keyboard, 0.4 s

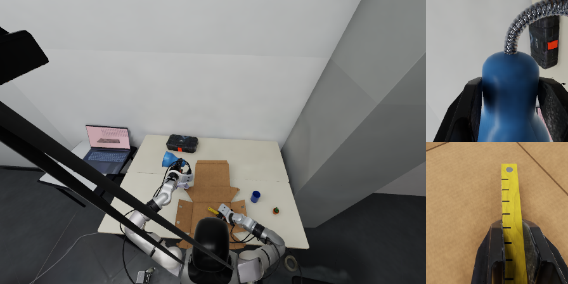R 32 1008 359, -68 61 40, 52 2 86, 16. L -177 709 522, 13 28 95, -27 93 -24, 45. Camera 1034, 0 72 69, 100 0 0

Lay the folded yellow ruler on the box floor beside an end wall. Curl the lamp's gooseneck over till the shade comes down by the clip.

R> d12 r1 s3 e17 x16 L> d52 r2 s21 e17 x45
